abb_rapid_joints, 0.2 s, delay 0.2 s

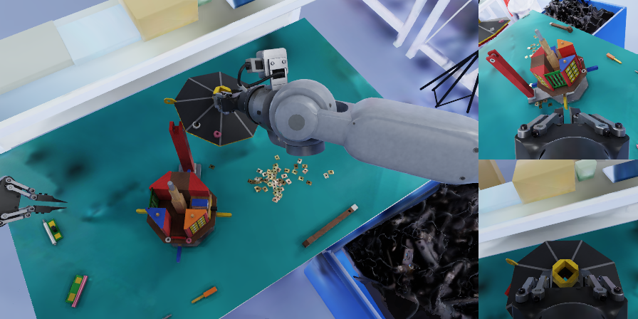R joints 42 51 -73 103 136 -16 40, 626 -7 311, 67 35 -66, 29 -94 -19, 40. L joints -65 -10 109 -82 -46 -31 72, 436 347 245, 9 -71 -70, -92 20 -32, 10. Camera 167 11 906, 45 -5 -89, -12 -99 0
T_ROB_R: MoveAbsJ [41.7,51.5,-72.9,102.6,135.5,-16.3,40.0], vmax, fine, tool0;
T_ROB_R: g_MoveTo 39.9;
T_ROB_L: MoveAbsJ [-64.6,-10.1,108.8,-81.6,-45.9,-31.3,72.1], vmax, fine, tool0;
T_ROB_L: g_MoveTo 9.8;

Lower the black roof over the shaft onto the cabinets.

T_ROB_R: MoveAbsJ [52.5,63.0,-70.7,116.9,145.9,-16.1,51.8], vmax, fine, tool0;
T_ROB_R: g_MoveTo 0.0;
T_ROB_L: g_MoveTo 9.0;
